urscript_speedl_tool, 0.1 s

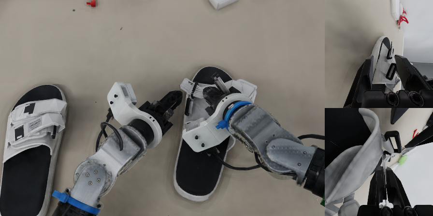R 87 600 333, -31 63 72, -57 -72 39, 2. L 19 605 319, 51 44 74, 45 -87 20, 35. Camera 661, 0 89 45, 100 0 0

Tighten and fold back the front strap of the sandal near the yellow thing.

speedl(in_tool([0.008, 0.010, 0.016, -0.01, -0.02, -0.04]), a=5) # right
rq_move(255) # right
speedl(in_tool([-0.009, 0.002, -0.002, 0.00, 0.00, 0.00]), a=5) # left
rq_move(142) # left
